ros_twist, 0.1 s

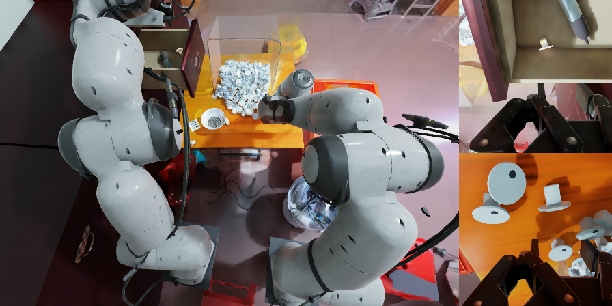R 678 -67 23, 37 17 -91, -7 99 15, 58. L 765 408 347, 44 3 -90, -7 100 0, 47. Camera 67 0 845, 36 12 -92, 16 -98 -7

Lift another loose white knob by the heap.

right_twist: {linear: {x: 0.000, y: 0.000, z: 0.000}, angular: {x: 0.00, y: 0.00, z: 0.00}}
right_gripper: {position: 0.058}
left_twist: {linear: {x: 0.000, y: 0.000, z: 0.000}, angular: {x: 0.00, y: 0.00, z: 0.00}}
left_gripper: {position: 0.046}
